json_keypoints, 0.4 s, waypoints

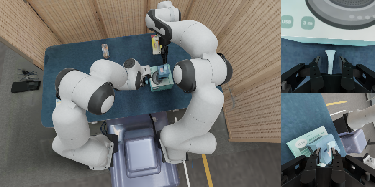R 502 -230 220, -67 -4 -74, -69 37 62, 24. L 441 -92 29, 3 -28 -96, -99 -12 0, 42. Camera 20 -35 1074, 30 -2 -95, -8 -100 -1
{"right": {"points": [583.1, -225.5, 308.0, 517.4, -238.1, 206.0, 487.0, -222.0, 233.0]}, "left": {"points": [437.5, -58.4, 144.7, 410.7, -95.4, 29.5, 472.2, -87.9, 29.4]}}

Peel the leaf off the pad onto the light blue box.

{"right": {"points": [597.1, -224.5, 322.6, 531.2, -237.2, 220.7, 500.6, -220.9, 248.0]}, "left": {"points": [435.2, -51.1, 165.9, 407.8, -88.3, 50.9, 469.2, -80.9, 50.6]}}
